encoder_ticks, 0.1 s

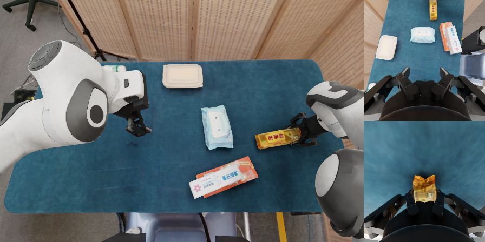R joints -10 36 -19 -112 34 127 -18, 508 -464 26, -8 34 -94, -98 -20 1, 54. L joints -27 -11 16 -137 -21 132 37, 476 106 278, 6 -34 -94, -98 -18 1, 85. Camera 242 -20 848, 36 3 -93, 3 -100 -2
1937,2456,1829,778,2435,3490,1841,54,1737,1917,2234,485,1809,3546,2468,85

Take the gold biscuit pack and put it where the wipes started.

1930,2458,1832,780,2439,3496,1842,85,1737,1917,2234,485,1809,3546,2468,85
